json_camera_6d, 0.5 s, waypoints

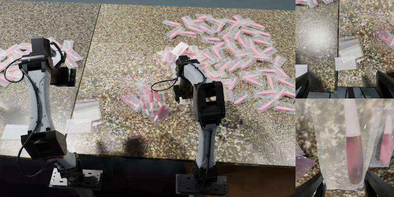R 174 9 1269, 5 56 83, 99 -14 4, 56. L -335 -68 1029, 1 15 99, 100 2 -1, 98. Camera 1102, 0 -58 -81
{"right": {"position": [0.174, 0.009, 1.269], "rotation": [-0.133, -0.816, 0.562, 0.990, -0.137, 0.035], "gripper": 0.056}, "left": {"position": [-0.335, -0.068, 1.029], "rotation": [0.026, -0.989, 0.146, 1.000, 0.024, -0.013], "gripper": 0.098}}

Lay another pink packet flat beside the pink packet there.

{"right": {"position": [0.181, 0.040, 1.297], "rotation": [-0.140, -0.776, 0.615, 0.988, -0.147, 0.039], "gripper": 0.050}, "left": {"position": [-0.335, -0.068, 1.029], "rotation": [0.026, -0.989, 0.145, 1.000, 0.024, -0.013], "gripper": 0.098}}
